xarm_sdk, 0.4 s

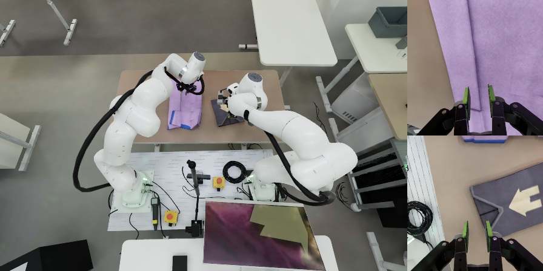R 345 -201 145, 2 20 -98, 99 -11 0, 31. L 564 93 72, 1 35 -94, -1 -94 -35, 31. Camera -240 -25 1150, 41 -1 -91, -3 -100 0
right.set_servo_cartesian([344.8, -201.0, 144.6, -179.9, -11.8, 83.6])
right.set_gripper_position(297)
left.set_servo_cartesian([564.1, 93.0, 71.8, -159.8, -0.3, -0.6])
left.set_gripper_position(301)

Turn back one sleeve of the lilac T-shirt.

right.set_servo_cartesian([344.8, -201.0, 144.5, -179.8, -11.8, 83.6])
right.set_gripper_position(299)
left.set_servo_cartesian([562.7, 40.9, 77.0, -168.0, 0.0, -0.2])
